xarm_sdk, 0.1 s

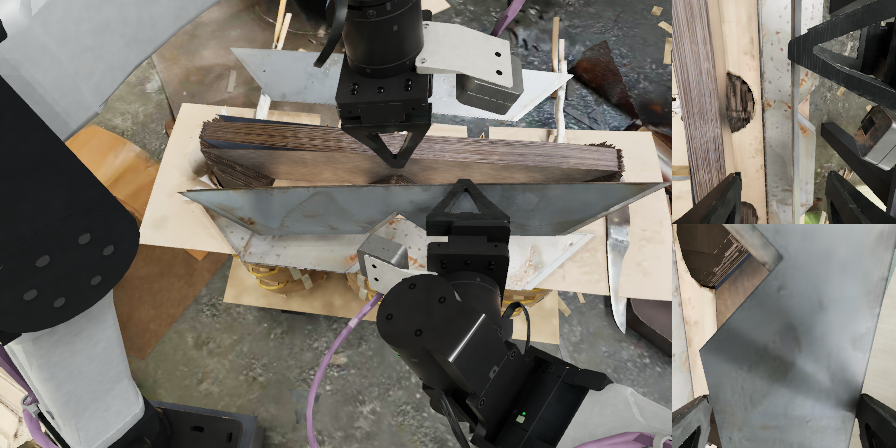R 252 -70 97, 94 0 -33, 33 14 93, 75. L 290 3 180, -17 -16 -97, -98 -1 17, 43. Camera 48 -4 542, 38 13 -92, 14 -99 -8
right.set_servo_cartesian([251.9, -70.2, 97.1, 109.7, 7.5, 92.7])
right.set_gripper_position(709)
left.set_servo_cartesian([289.9, 2.8, 179.8, 169.8, -9.1, -87.7])
left.set_gripper_position(406)

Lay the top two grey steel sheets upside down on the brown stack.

right.set_servo_cartesian([256.9, -64.0, 112.4, 105.8, 1.4, 90.4])
right.set_gripper_position(608)
left.set_servo_cartesian([288.0, -0.3, 169.9, 168.3, -9.2, -87.5])
left.set_gripper_position(404)
